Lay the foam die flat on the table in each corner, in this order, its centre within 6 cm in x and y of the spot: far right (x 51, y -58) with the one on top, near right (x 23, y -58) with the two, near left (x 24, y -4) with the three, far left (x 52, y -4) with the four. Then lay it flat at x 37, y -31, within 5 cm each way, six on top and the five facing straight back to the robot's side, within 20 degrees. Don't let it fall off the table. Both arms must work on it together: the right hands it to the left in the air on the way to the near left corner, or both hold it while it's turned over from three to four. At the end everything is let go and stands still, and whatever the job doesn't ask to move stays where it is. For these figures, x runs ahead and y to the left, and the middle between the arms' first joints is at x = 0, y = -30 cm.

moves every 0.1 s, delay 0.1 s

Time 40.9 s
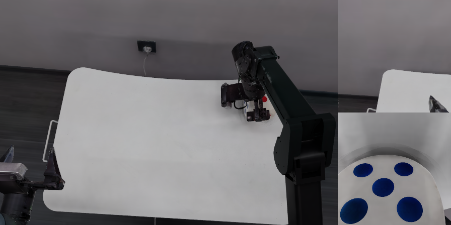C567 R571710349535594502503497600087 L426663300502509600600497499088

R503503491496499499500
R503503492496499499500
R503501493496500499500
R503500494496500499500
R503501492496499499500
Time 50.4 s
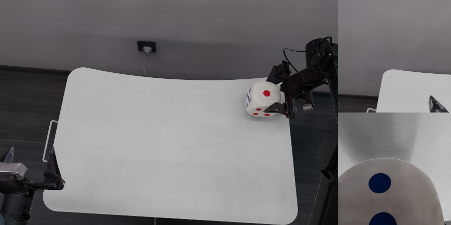C567 R572701347450586499494495400074 L426663300502509600600497499088

R499495500
R499496500
R499496500
R499495500
R499495500
R499496500
R499496500
R499495500
R499496500
R499496500
R499495500
R499496500
R499496500
R499496500
R499496500
R499496500
R499495500
R499496500
R499495500
R499495500
R499495500
R499496500
R499496497501499498490
R499496495502498496490
R500495484506494487490
R501496473510490479490
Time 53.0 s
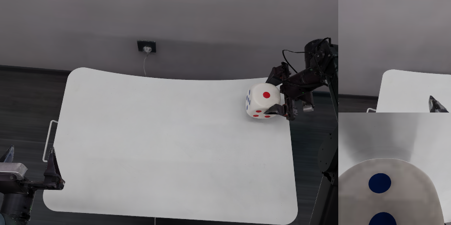C567 R572701345453588499495496400074 L426663300502509600600497499088

R501495466514486470490
R502497464517484466490
R504497462518483464490
R505497463518483464490
R506497463518484463490
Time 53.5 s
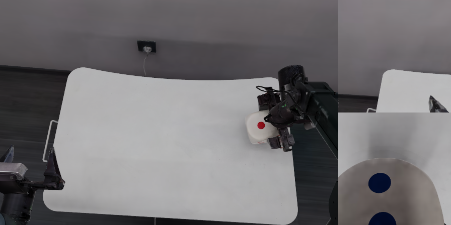C567 R571700324498600510522510403074 L426663300502509600600497499088

R506496463518484463490
R506495463518484463490
R506494463518485463490
R506499463519485463490
R505503463519486464490
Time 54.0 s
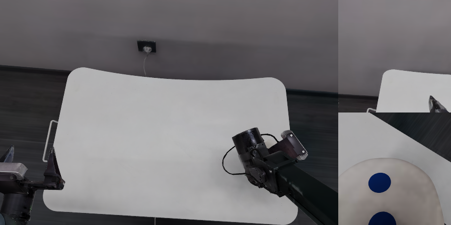C567 R570700302544582537556508417074 L426663300502509600600497499088

R505507470517489470490
R504508476516491475490
R503509488512496484490
R503508497509499492490
R502505502507500497490
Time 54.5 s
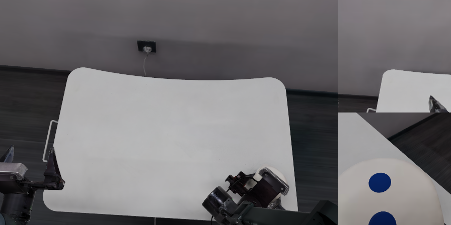C567 R571707288561554558571495429074 L426663300502509600600497499088

R502503502505500497490
R502500503504500497490
R502500502503500498490
R502499501502500499515
R501498500501500499515
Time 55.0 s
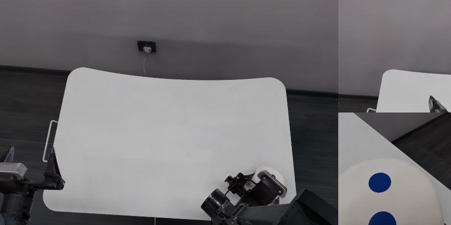C567 R571709289562550560570497429075 L426663300502509600600497499088

R501498500501500499512
R502498500
R502498500
R502498500
R502498500
R502498500
R502498500
R502498500
R502498500
R501498501
R501498501
R501498501
R501498501
R501498501
R501498501
R501498501
R501498501
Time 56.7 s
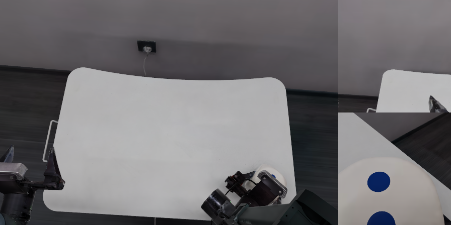C567 R571709289562550560570497429087 L426663300502509600600497499088

R501498500
hold
hold
hold
R501499500500500499460 L502501500498500499500
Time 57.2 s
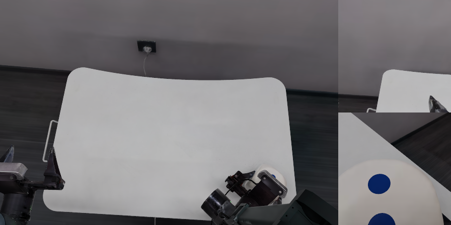C567 R571708289563550560570497429087 L426663300502509600600497499088

R501499500500500499460 L504501501496501498500
R500499500500500500460 L510503503488502492500
R500499500500500500460 L517505504481504487500
R500495500500500500460 L525509505474505483500
R500491500500500500460 L528512505469506480500
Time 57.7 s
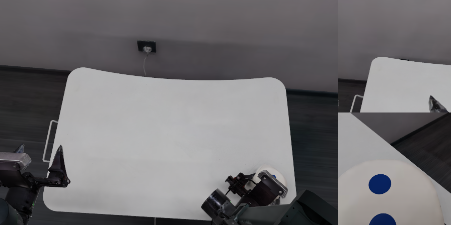C567 R571708289563549560570497429074 L432664301509527596599486495088

R493481501500497502490 L530513504466506479500
R486474502499494504490 L532513503466507478500
R467472505498486510490 L534513502466507478500
R451475506496479514490 L534512502466508478500
R437482509496473518490 L534510501465508478500
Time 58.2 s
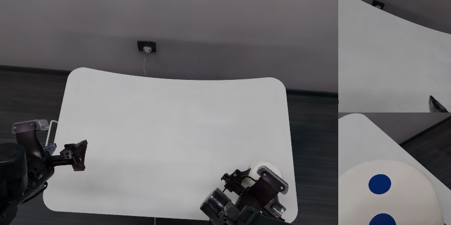C567 R563697291550554568578506437074 L447670304533567567589455501088

R431488511496470520490 L534510500465508478500
R426490512497468522490 L534509499465507478500
R424489513498467522490 L533508499465507478500
R422488513499467523490 L534506498465508477500
R420485513499467524490 L534505497465508477500
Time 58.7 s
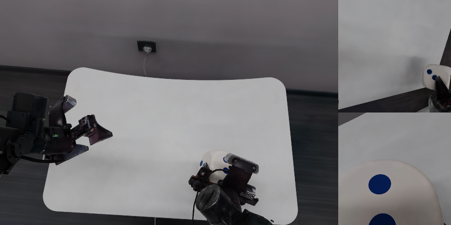C567 R529693298492566575592534480074 L464674306565575514570434526088

R419483513499467525490 L530503497468507480500
R419481513500467526490 L526501497472506482500
R427481511501470524490 L518498495481504487500
R434480509502472522490 L511497494489503492500
R455482505502481515490 L505495495495501495500
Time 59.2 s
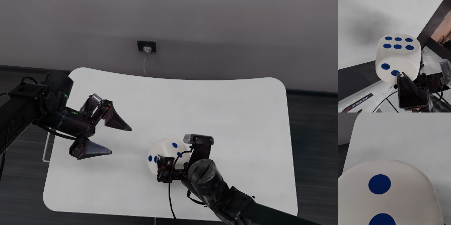C567 R500690304445558559578561513073 L473677307579560485559434546088

R472485502502488510490 L503496495497501497500
R485489501502493506490 L501496495498500498500
R490490500502495505490 L501496496498500498500
R493490500503496504490 L501496496
R493490501503497504490 L501496496
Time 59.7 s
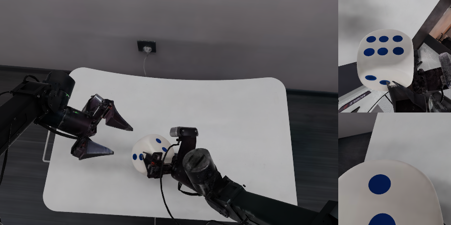C567 R492688305433553552571567521073 L474677306579558483558434547088

R493490500503497504490 L501496496
R493491500502497504490 L501496496
R493491500502497503490 L502496496
R494492500502497503490 L502496496
R494492500502497503490 L501497496
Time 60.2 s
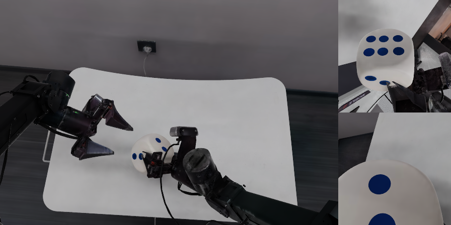C567 R492688305433553552570568522073 L474676306580558483558434547088

R494492500502497503490 L500497497
R494492500502497503490 L500497497
R494491500502497503490 L501497497
R494492500502498503490 L501497497
R496494500502499503490 L501497497
R497495500 L501497497
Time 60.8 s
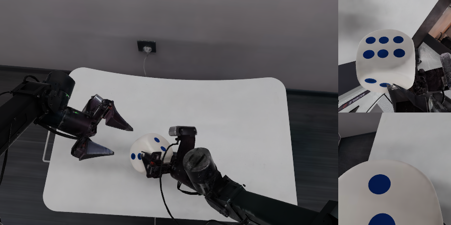C567 R491687305432551552569568523073 L474676306580558483558434547088

R497497500 L501497497
R498498499 L500497497
R498498499 L500497497
R498498499 L500498498
R498497499 L501498498
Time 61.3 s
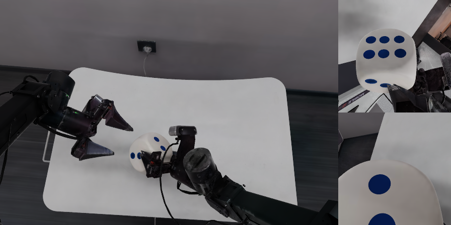C567 R491687306431550552569569524073 L474676306580557483558434548088

R498497499 L501498498
R498498499 L500498498
R498498499 L500498498
R498497499 L501498498
R498497499 L501498498
R498498499 L501499498498501499500
R498497499 L501500497498502498500
R498497499 L505503496498502499500
R498497499 L509505496
R498498499 L513508496
R498498499 L514510497
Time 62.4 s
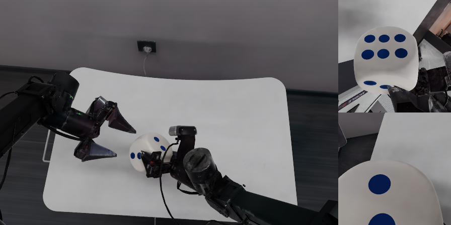C567 R491687306431550552569569524073 L477677305580556480558434547088

R498497499 L515511497
R498498499 L516511498
R498498499 L516510498
R498498499 L515511498
R498498499 L515511498
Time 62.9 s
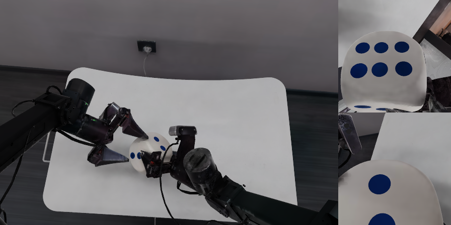C567 R491687306431550552568569524073 L485683303580556480558433547088

R498498499 L515512498
R498498499 L513511499
R498498499 L511510499
L507507500
L503505500
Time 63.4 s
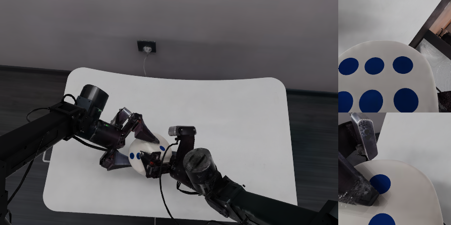C567 R490686305431550552568569525073 L490686301581556480558433547088

L500504500500499501460
L500503500500500501460
L501501500500500500460
L500501500500500500460
L500501500500500500460
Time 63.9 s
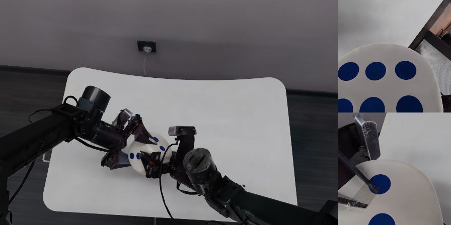C567 R490686305431550552568569525073 L491687301580556480558434547074

L500501500500500500460
hold
hold
R500500500500499500515
R500499500500499500515
R500499500500500500513
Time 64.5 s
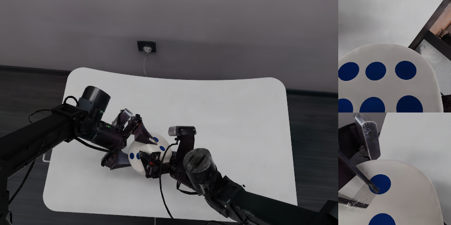C567 R490686305430549552567569525080 L491687301580556480558434547074

R502501501
R504500500
R506499498
R515493492
R522488487
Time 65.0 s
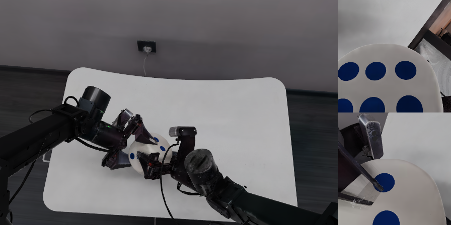C567 R491685304430549552567570525087 L491687301581555480558433547074

R527486485 L496502501499498502490
R529486483500500497500 L492503500498496503490
R537489488504502492500 L477506498491487507490
R548496494506506486500 L465505496486479508490
R563500500510510479500 L451507494481470512490
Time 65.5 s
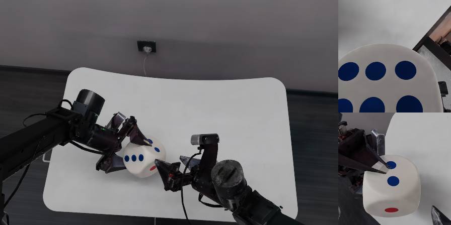C567 R504675298432548555569567527087 L485689300579560484557441557074

R573500503513512475500 L443510493478465514490
R579503503514513473500 L439512492476462515490
R580505502514512472500 L439514490474462515490
R579506501514512472500 L441520489474463514490
R578506501514512472500 L441525489475464514490
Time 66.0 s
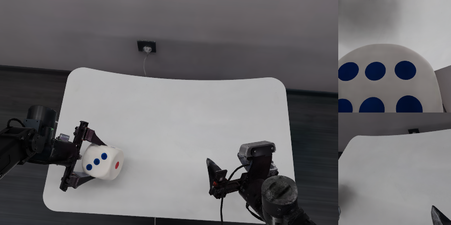C567 R538670298461550578591535524087 L457695298564576503523477595074

R570508501511511474500 L453526490480471512490
R562508500510510477500 L465525493484477509490
R540508499505506484500 L482521495490487504490
R520507499502502490500 L491517498496493502490
R508506499500500495500 L498511499499497500490
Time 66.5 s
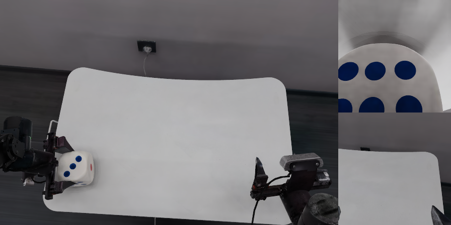C567 R565670298489541590599502511087 L440707296549587504488502599074

R504505499499500497500 L500508500
R502504499 L501505500
R502505499 L501503499
R502505499 L501501499499500499514
R502505499 L501500498499500499514
